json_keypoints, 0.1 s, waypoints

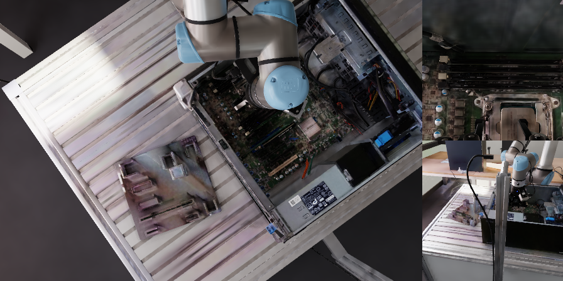R 319 -56 58, -18 0 -98, -1 100 0, 37. Camera 417 -251 1092, -6 4 -100, 58 82 0
{"arm": {"points": [340.0, -56.3, 175.7, 318.7, -84.8, 57.6, 318.4, -27.5, 57.7]}}

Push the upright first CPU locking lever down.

{"arm": {"points": [338.5, -70.4, 193.3, 317.9, -80.4, 75.0, 317.8, -60.4, 75.1]}}
